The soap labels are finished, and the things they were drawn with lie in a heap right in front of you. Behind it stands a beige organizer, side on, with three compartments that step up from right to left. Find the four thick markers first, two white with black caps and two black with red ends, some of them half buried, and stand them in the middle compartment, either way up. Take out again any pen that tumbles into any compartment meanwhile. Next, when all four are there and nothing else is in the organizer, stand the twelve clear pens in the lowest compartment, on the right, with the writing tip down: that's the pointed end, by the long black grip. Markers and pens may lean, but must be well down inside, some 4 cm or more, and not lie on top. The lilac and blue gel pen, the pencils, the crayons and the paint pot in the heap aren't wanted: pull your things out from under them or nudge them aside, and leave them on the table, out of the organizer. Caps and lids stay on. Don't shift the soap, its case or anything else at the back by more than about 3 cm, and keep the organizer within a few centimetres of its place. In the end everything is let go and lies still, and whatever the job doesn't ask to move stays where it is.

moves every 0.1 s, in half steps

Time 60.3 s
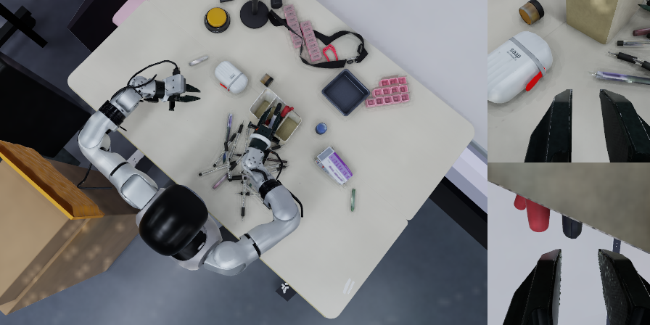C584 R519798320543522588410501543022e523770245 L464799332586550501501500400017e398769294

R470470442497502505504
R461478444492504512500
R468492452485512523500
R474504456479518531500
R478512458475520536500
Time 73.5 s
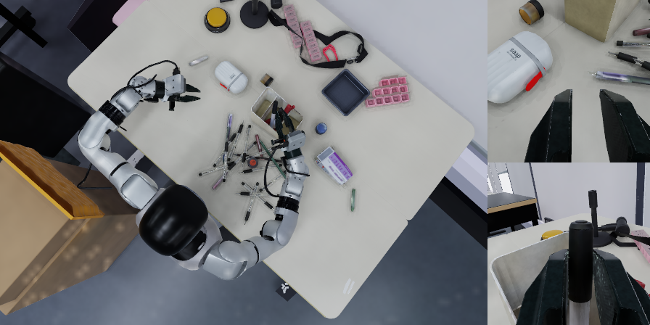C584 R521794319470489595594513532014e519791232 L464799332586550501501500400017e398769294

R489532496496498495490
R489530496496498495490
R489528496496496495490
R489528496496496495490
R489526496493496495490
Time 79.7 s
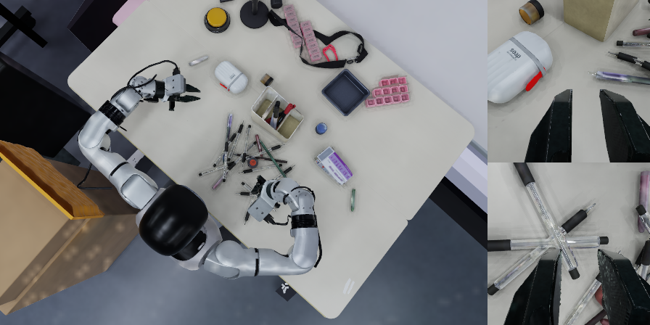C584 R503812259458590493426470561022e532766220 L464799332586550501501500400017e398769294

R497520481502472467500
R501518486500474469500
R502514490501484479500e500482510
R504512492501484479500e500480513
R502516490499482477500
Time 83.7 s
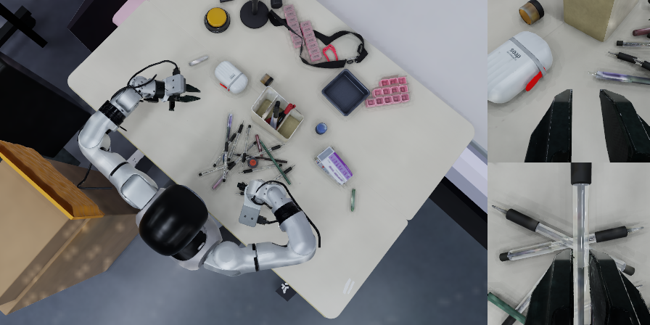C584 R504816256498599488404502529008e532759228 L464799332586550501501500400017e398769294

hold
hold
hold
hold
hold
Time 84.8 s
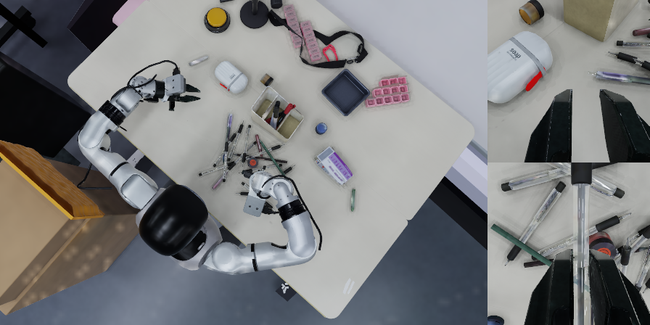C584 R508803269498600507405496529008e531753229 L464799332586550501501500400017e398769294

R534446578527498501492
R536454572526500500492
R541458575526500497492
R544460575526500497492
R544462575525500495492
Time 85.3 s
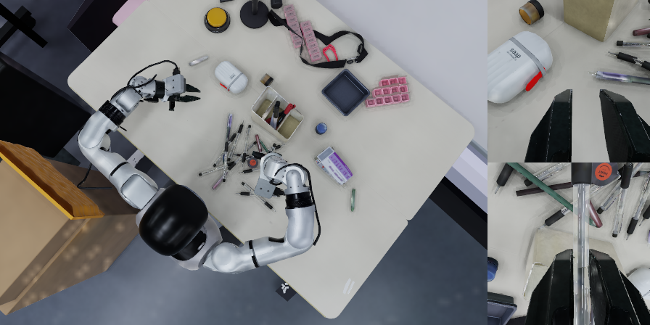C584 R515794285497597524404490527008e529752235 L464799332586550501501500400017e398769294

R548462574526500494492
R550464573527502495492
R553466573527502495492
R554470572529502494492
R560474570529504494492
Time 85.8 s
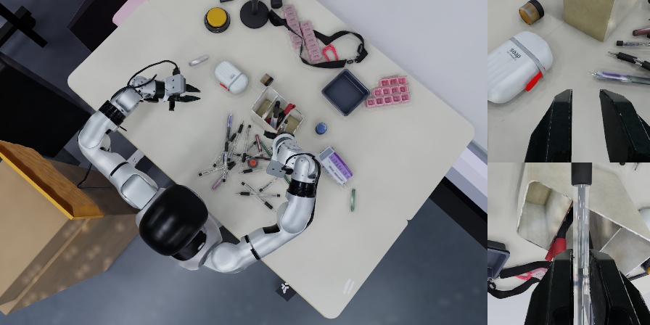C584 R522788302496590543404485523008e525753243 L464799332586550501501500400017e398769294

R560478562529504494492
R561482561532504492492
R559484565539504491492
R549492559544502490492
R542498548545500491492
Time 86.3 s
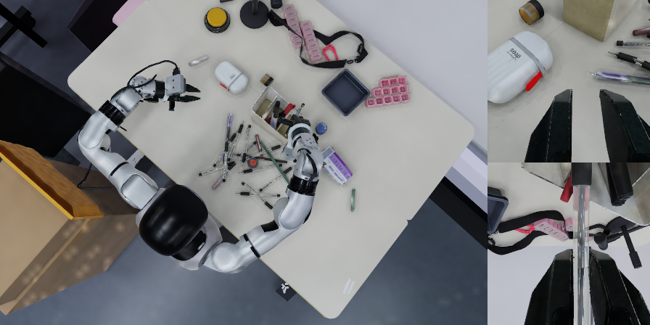C584 R533787314498576565405479522008e524755245 L464799332586550501501500400017e398769294

R523512531532498492492
R511518522522498492492
R503524510511498494492
R504524505508498494492e507514486
R502542496505498493492
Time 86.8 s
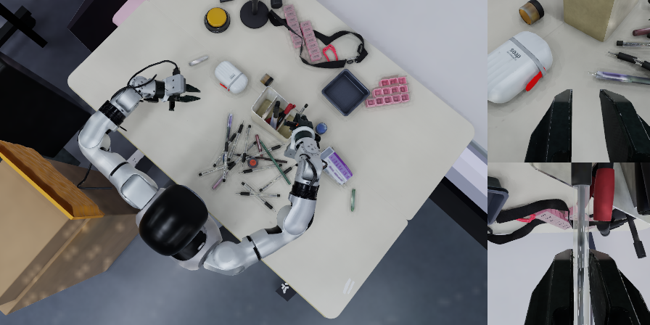C584 R536795317500568573404480519008e527763241 L464799332586550501501500400017e398769294

R498552494
R492550496
R497534500
R500528500
R503522500502500493492
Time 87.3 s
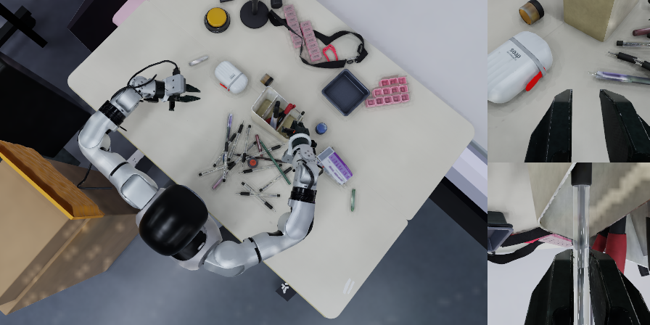C584 R535806314499568573404479519008e528769238 L464799332586550501501500400017e398769294

R501516502
R498512504
R500512503
R500510503
R500510503e500496500
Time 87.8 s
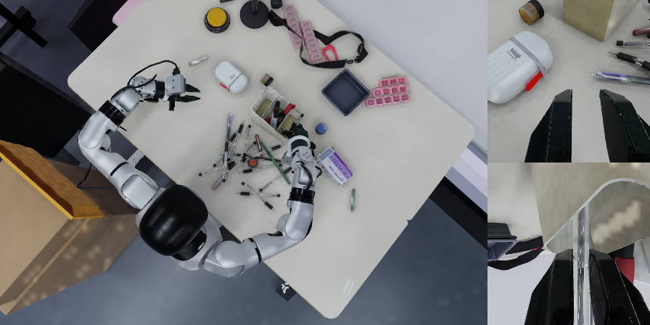C584 R535810314501568573404480519008e527771237 L464799332586550501501500400017e398769294

R500510503e500496500
R497506503
R500498503
R500494503
R500494503
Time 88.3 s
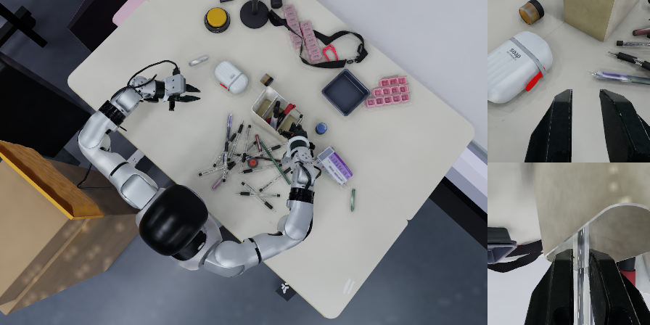C584 R535812314500568573404481518008e527771237 L464799332586550501501500400017e398769294

R500494503
R501494504
R503494503
R503494503
R501496502
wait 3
R501498502500500500514
R500498500500500500508
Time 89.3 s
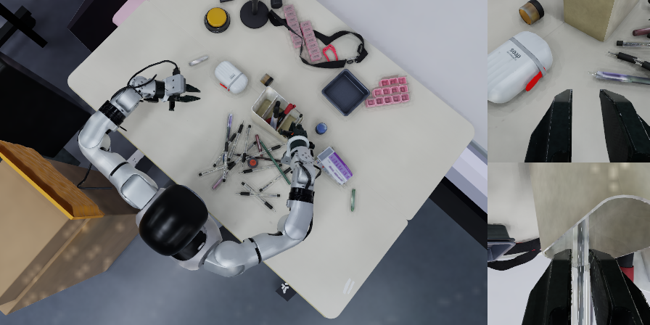C584 R535811314500567574404481518013e527771237 L464799332586550501501500400017e398769294

R502500499500500500505
hold
hold
hold
R499480480
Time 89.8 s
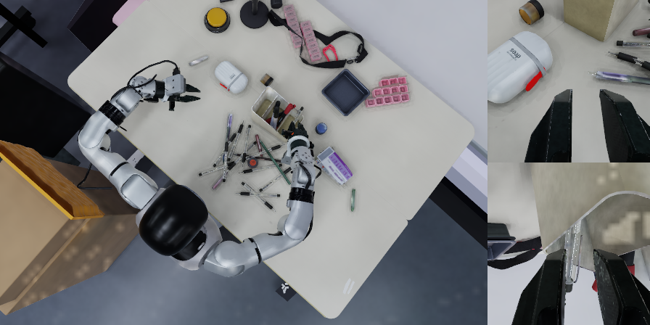C584 R535811314501567574403481518017e528770236 L464799332586550501501500400017e398769294

R499458462
R486452449497494503506
R472458448494488502506
R458480449486476496500
R448496450481468493500
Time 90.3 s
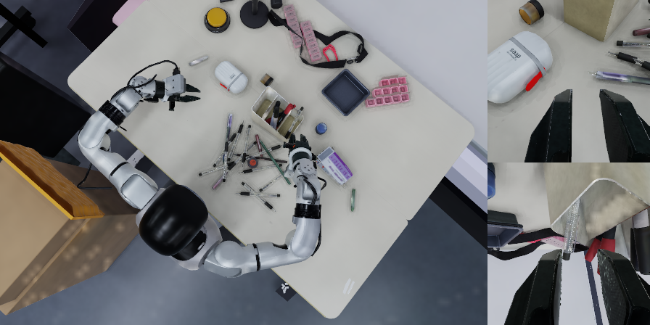C584 R535803304500570572402485515022e531766227 L464799332586550501501500400017e398769294

R439506449477462488500
R440514440476462486500
R441518435474462485500
R439518433474462485500
R461514457481476490500
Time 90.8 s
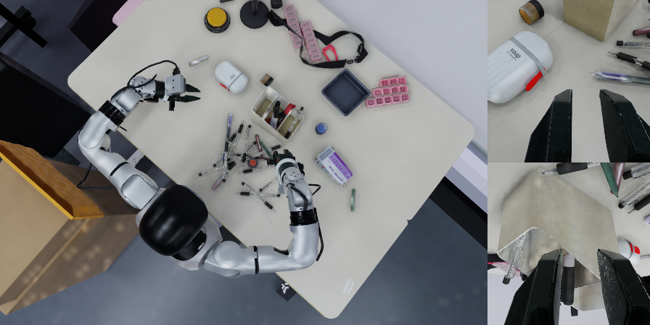C584 R521804291489582556401496486022e532761223 L464799332586550501501500400017e398769294

R460518455481476490500
R457520448478472489500
R463516458482478491500
R462518454482476491500
R455522446478472489500
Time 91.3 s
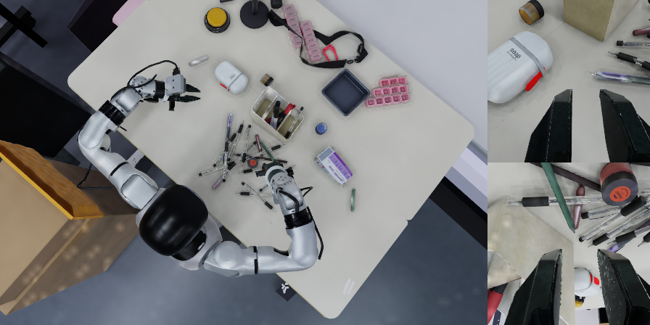C584 R513806282486589544405501468022e532759223 L464799332586550501501500400017e398769294

R446526438474466488500
R449530438473464486500
R466524456481476493500
R472524460481478493500
R475524464480478491500
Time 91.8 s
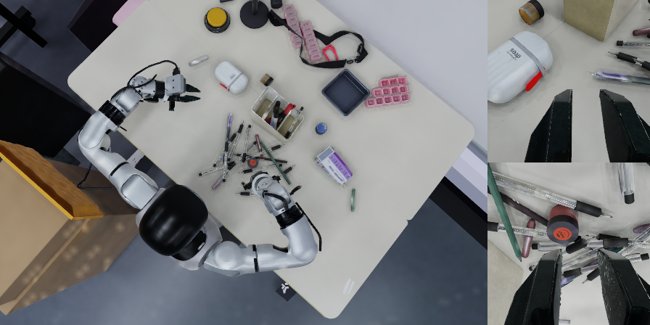C584 R505810272486595528415503447022e532758226 L464799332586550501501500400017e398769294

R476522465480478491500
R480524470481480493500
R484524472482482491500
R488522476484482493500e492484525
R492518481486484493500e493480519
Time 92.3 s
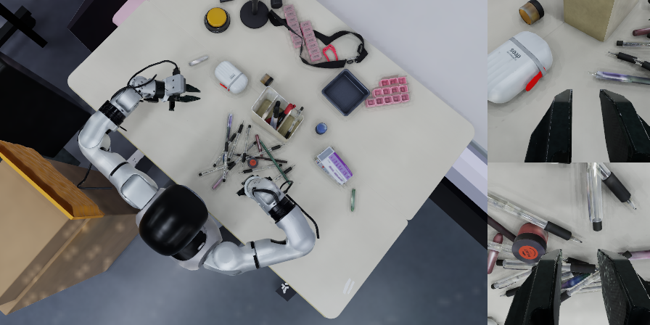C584 R501813268490598517424503435022e531757231 L464799332586550501501500400017e398769294

R493520485486486493500
R494524484484484493500
R497522487484484493500
R502522490485484492500
R505516493491492492500e491490518
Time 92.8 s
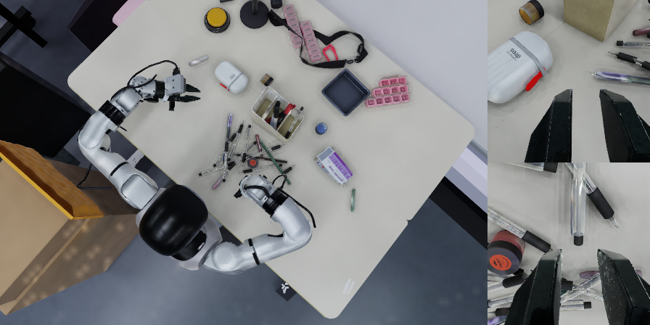C584 R499816266493600506435500424022e529756237 L464799332586550501501500400017e398769294

R506510495495498494500e495488509
R503506495
R500508490494502502500
R501506494
R502506496
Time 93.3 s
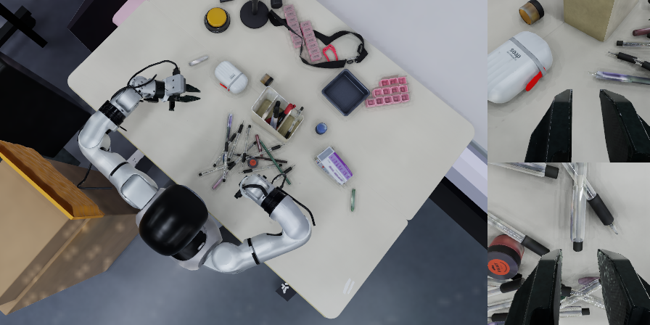C584 R499817265494600505435500424022e528755238 L464799332586550501501500400017e398769294

R503504497
hold
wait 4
R497524503
R495546504
R497554505
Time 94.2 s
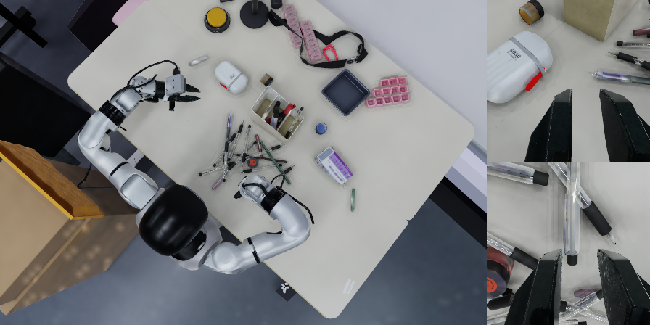C584 R498823264493600502435497424022e528758239 L464799332586550501501500400017e398769294

R502548506
R504538505
R504532505
R501518504e496498508
R500506503e496492508
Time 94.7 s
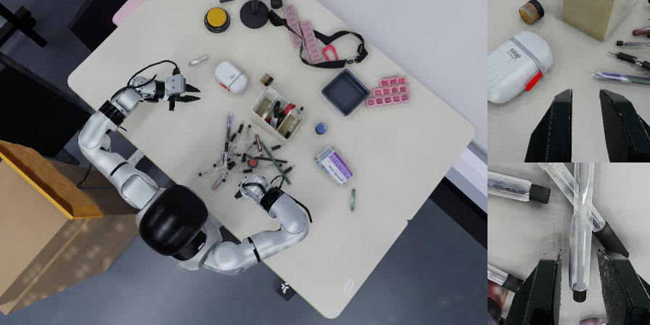C584 R499830265494600504435499424022e527763240 L464799332586550501501500400017e398769294

hold
R496500495
R496500498498500501478
R496500498498500501478
R499498498500500500490
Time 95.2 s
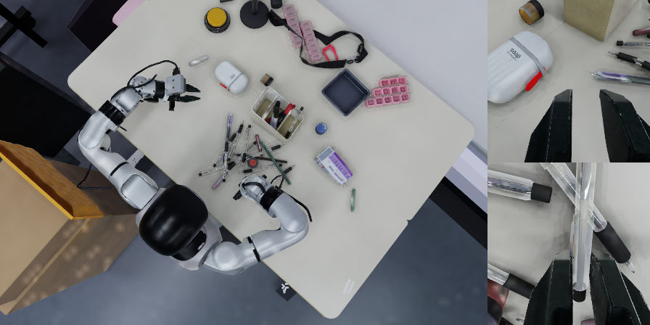C584 R499830265494600504435499424009e527762240 L464799332586550501501500400017e398769294

R499498498500500500491
R500498500500500500491
R500500500500500500491
R500482500
R500464500
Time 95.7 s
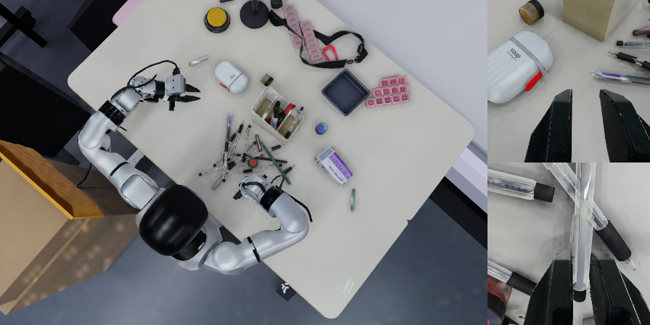C584 R499828266495600504435500424009e527760240 L464799332586550501501500400017e398769294

R497434500
R496418498
R496442495
R494476492
R493498495
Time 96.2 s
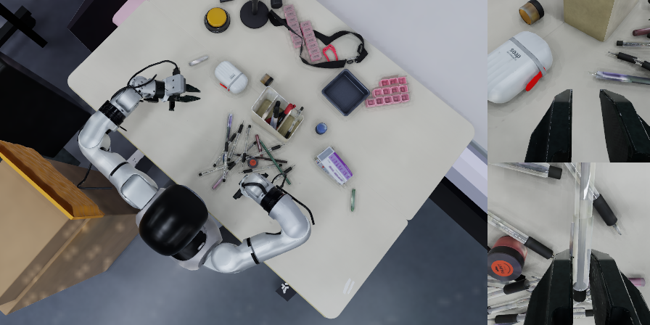C584 R499817266495600505435500424009e527752238 L464799332586550501501500400017e398769294

hold
hold
hold
R503460513509510508491
R509420526520520517491
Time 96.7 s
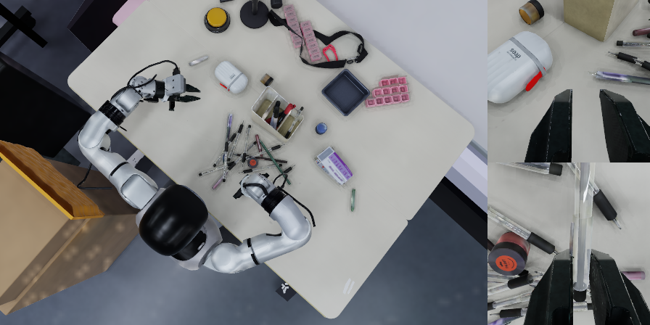C584 R500813267493599508432501427009e528751237 L464799332586550501501500400017e398769294

R518398547528526524491
R523400559527524527491
R538408577529524525491
R553412589532528523492
R562422594533528522492
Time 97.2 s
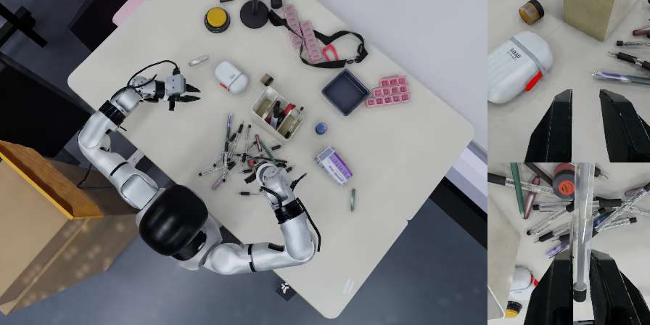C584 R506795278478594526420498440009e529745228 L464799332586550501501500400017e398769294

R568426597533530522492
R564438590531526519492
R559448581527524517492
R553456567524520514492e490486519
R554462565523522515492e489488522
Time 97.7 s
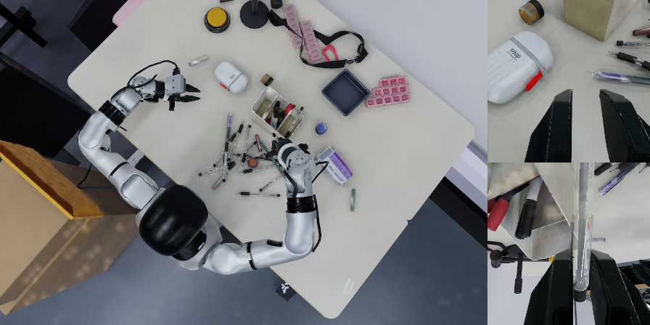C584 R518783297472581551410495457009e528745232 L464799332586550501501500400017e398769294

R554468565524524516492
R545478554518520516492
R547476554522524518492
R553472560527526520492
R537476545521520513492
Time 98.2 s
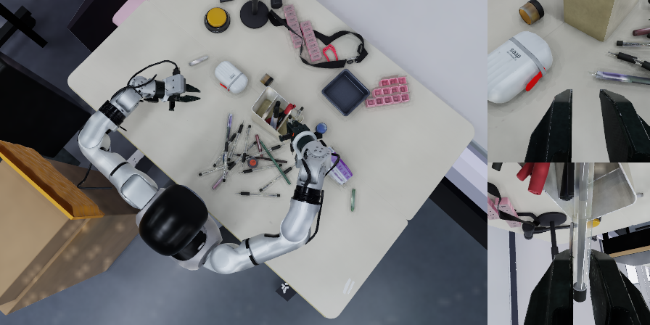C584 R528779310471569566405488472009e526747238 L464799332586550501501500400017e398769294

R536474543523520515492
R536478543525522518492e494512518
R541482546532530523492
R540484542532532523492
R531490534530530524492
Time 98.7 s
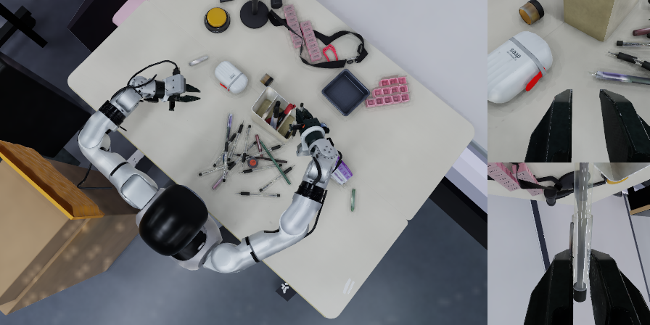C584 R534779318476552582404477487009e526752241 L464799332586550501501500400017e398769294

R523484531535528523492
R512498521526518515492
R500514516516508507492
R496522511508502501492
R494528505507500499492
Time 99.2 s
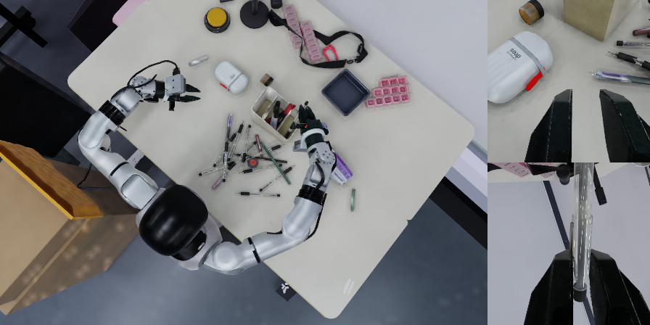C584 R537785321482541589405469495009e528760239 L464799332586550501501500400017e398769294

R491540502
R490552500
R491550502
R494528502
R496524501
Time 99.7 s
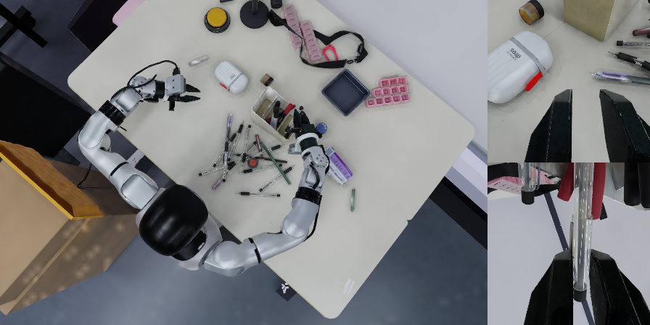C584 R535796320481539590405468494009e528767238 L464799332586550501501500400017e398769294

R497524500
R497526500
R498520501
R500516503
R501514502
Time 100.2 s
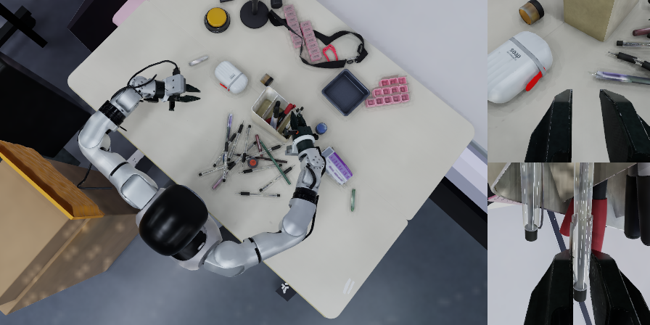C584 R533802320481539590405468493009e527770238 L464799332586550501501500400017e398769294

R503512500
R502512499
R500512500
R501508502
hold
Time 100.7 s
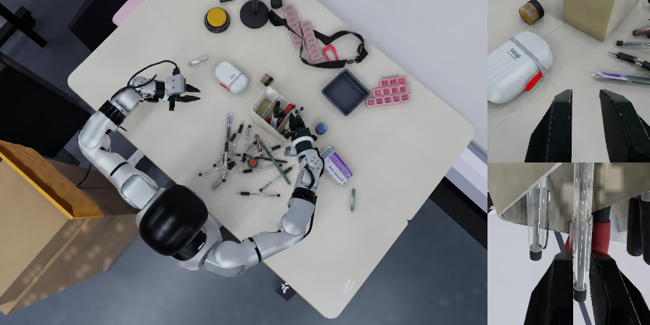C584 R533805320481539590405468493009e527772238 L464799332586550501501500400017e398769294

R503498500
hold
hold
R503498500
R501496502
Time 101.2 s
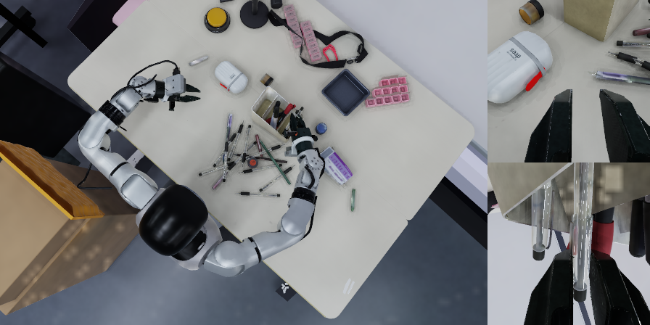C584 R533805320481539590405470493009e527772238 L464799332586550501501500400017e398769294

R501496502
hold
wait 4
R500500500500502500514
R500500500500502500508
R497500500500500500505
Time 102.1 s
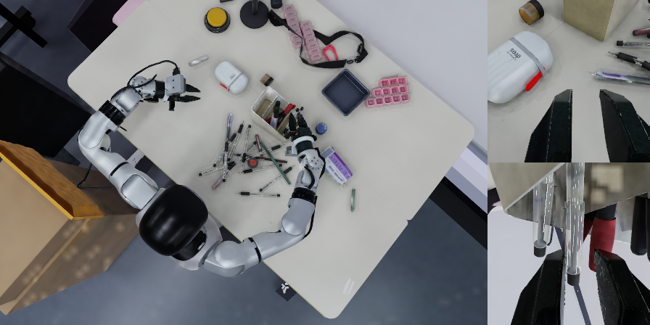C584 R533804320482539590405471494017e527772238 L464799332586550501501500400017e398769294

hold
hold
hold
R505484478
R510466453
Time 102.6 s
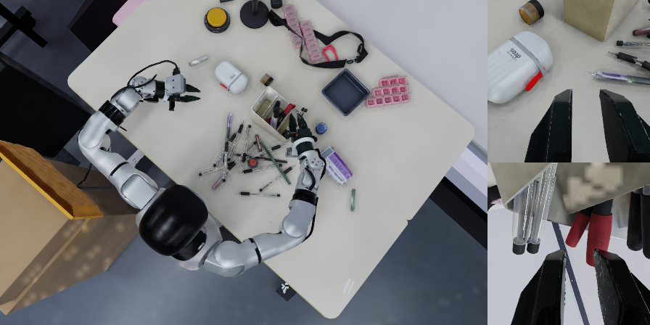C584 R535803317483539590404472494017e528770236 L464799332586550501501500400017e398769294

R504464442494502505506
R486470452490502510506
R481486464479510515500
R481492474473518517500
R479498478467522520500
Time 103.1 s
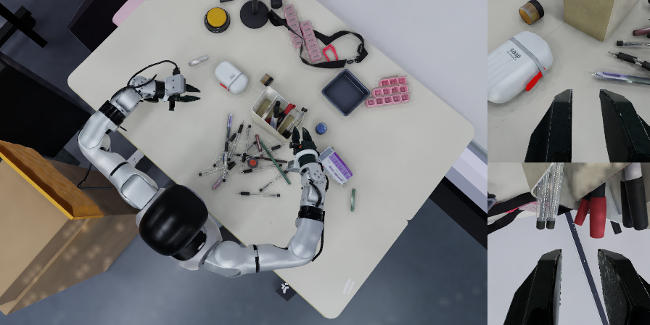C584 R536799307489551586406467508022e532763225 L464799332586550501501500400017e398769294

R483504473465524521500
R483504470464526519500
R482504468464526519500
R480504467465526521500
R481506464465526521500
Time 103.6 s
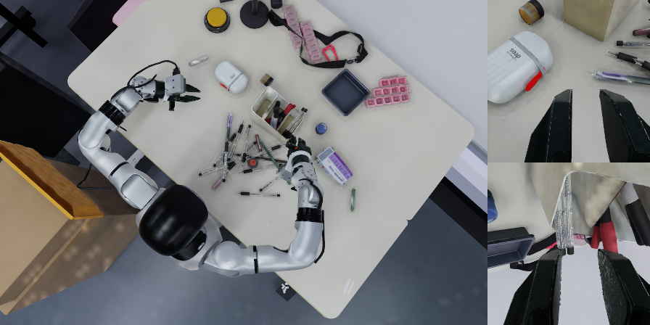C584 R534800301498569572414463534022e532759224 L464799332586550501501500400017e398769294

R481508461467526520500
R480508460467526520500
R478510458467526520500
R479512455465528521500
R479514453467530520500
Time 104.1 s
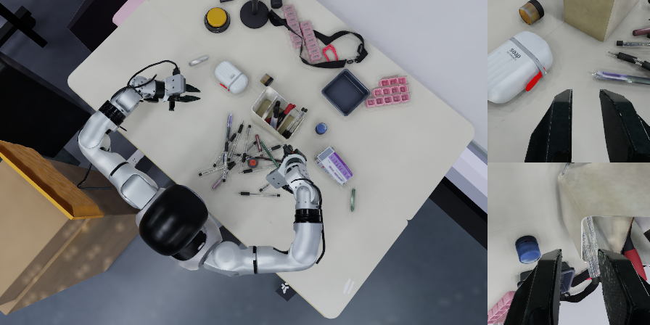C584 R530802291502586550430466562022e532756223 L464799332586550501501500400017e398769294

R478516451467530520500
R475518448467530520500
R475518448467530520500
R475520445468532518500
R475522445467534517500e501512489
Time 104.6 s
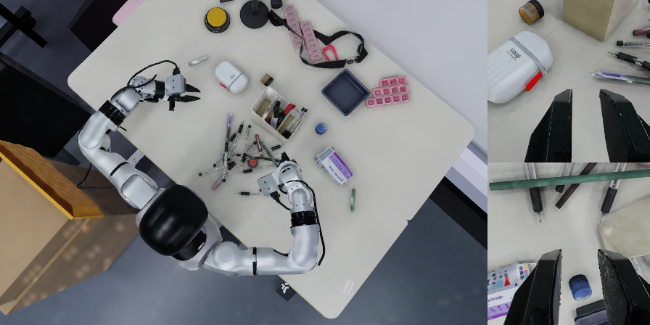C584 R526806280501596527450477584022e532756221 L464799332586550501501500400017e398769294

R476524442469534516500e503514487
R473524442472534516500
R472522445474536516500
R474528444476536515500
R481522458482526510500
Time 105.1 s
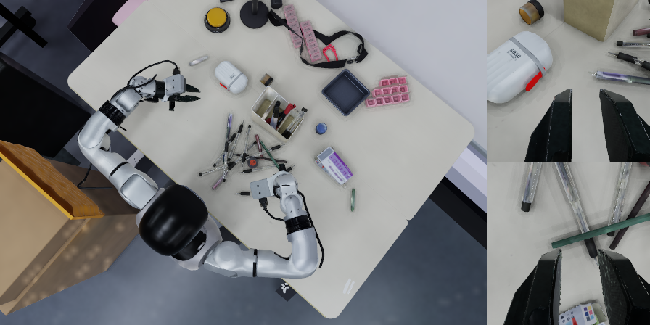C584 R522811268496600509476490597022e532757218 L464799332586550501501500400017e398769294

R483524464485524507500
R485526466485524507500
R486528465485524507500
R488520473489518506500
R491520479493516504500
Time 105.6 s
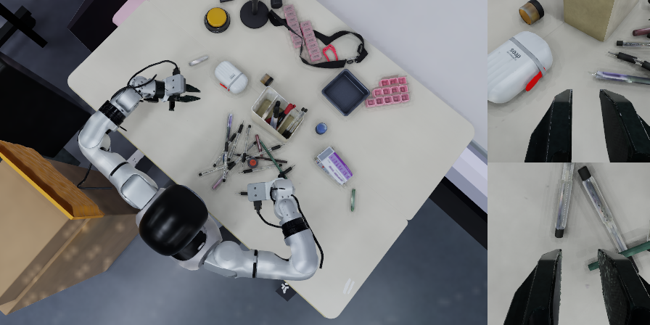C584 R519815262494600501491498600022e532759217 L464799332586550501501500400017e398769294

R492520484494516502500
R493520485496516501500
R493520488496514501500
R493520488496512501500
R494520489497512500500
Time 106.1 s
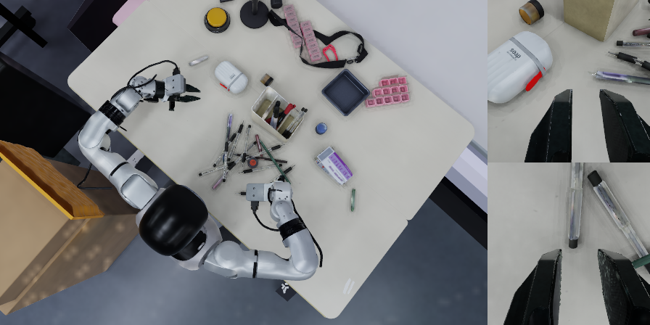C584 R518818260494600499503501600022e533760217 L464799332586550501501500400017e398769294

R495516491497510500500
R495510494
R497506497
R497506497
R497506497
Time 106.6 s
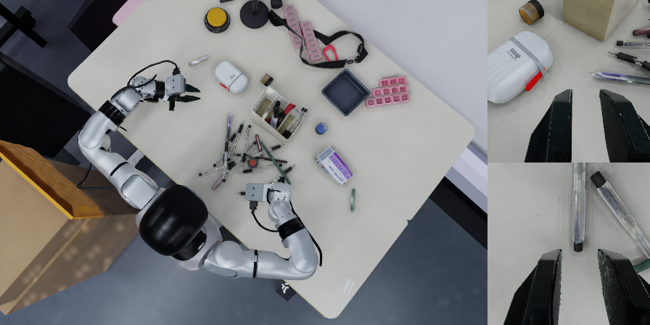C584 R518819259494600499507502600022e533760217 L464799332586550501501500400017e398769294

R497506497
R499504498
hold
hold
hold
R498524501
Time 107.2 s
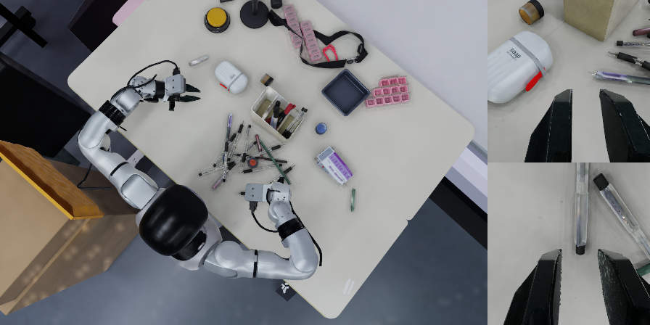C584 R518820259494600498506502600022e533761217 L464799332586550501501500400017e398769294

R495546504
R498554504
R505548503
R508538501
R506530501
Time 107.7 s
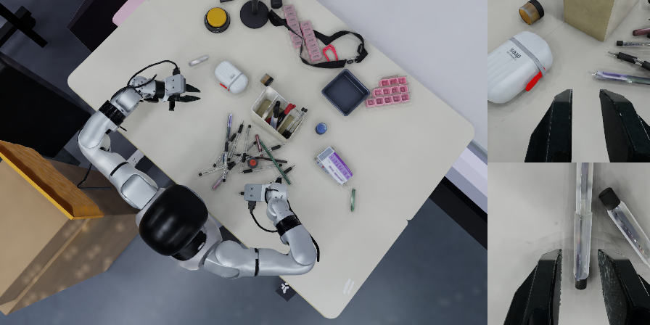C584 R517830259494600498506502600022e532766219 L464799332586550501501500400017e398769294

R503516500
R503506500
hold
hold
R502502499500500500477
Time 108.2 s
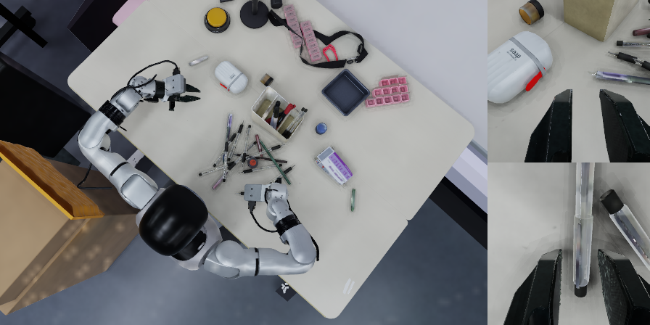C584 R517832259494600499506501600016e532767220 L464799332586550501501500400017e398769294

R502502499500500500477
R500500497500500500490
R500500497498500501492
R500502497498500501492
R499502498500500500492
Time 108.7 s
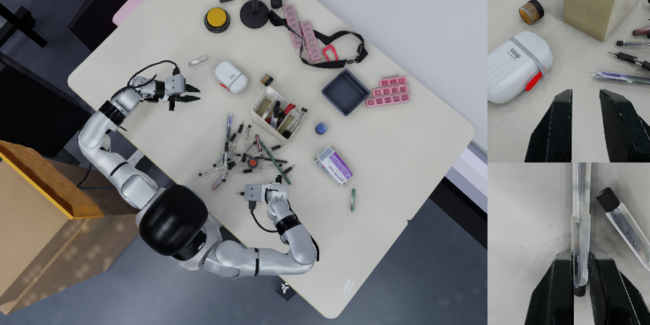C584 R517832260494600500506501600008e532767219 L464799332586550501501500400017e398769294

R499482498
R499466498
R496436501
R494416508
R494438505
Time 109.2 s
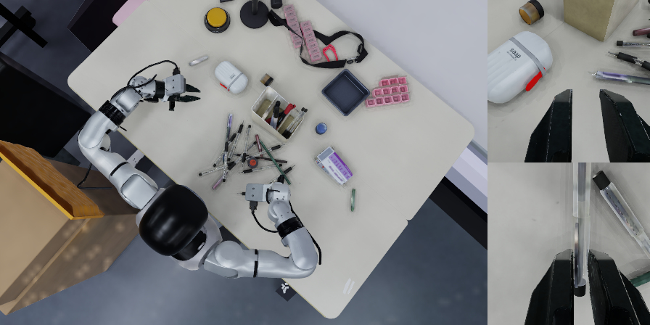C584 R518822259495600499506501600008e533762218 L464799332586550501501500400017e398769294

R493470504
R493492504
R497494505
R497494505
R497494505
R497494505
